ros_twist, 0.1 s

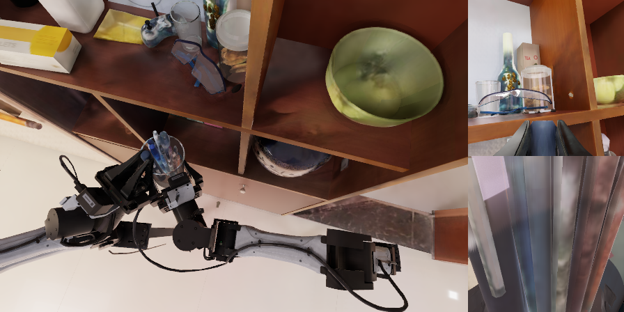R 169 196 224, 85 53 -1, 52 -84 -15, 82. L 152 201 369, 60 -55 58, -64 -77 -6, 19. Camera 43 25 781, 30 2 -95, 8 -100 0

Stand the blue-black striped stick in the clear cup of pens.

right_twist: {linear: {x: 0.000, y: 0.000, z: 0.000}, angular: {x: 0.00, y: 0.00, z: 0.00}}
right_gripper: {position: 0.065}
left_twist: {linear: {x: 0.002, y: 0.003, z: 0.001}, angular: {x: 0.00, y: 0.00, z: 0.00}}
left_gripper: {position: 0.005}
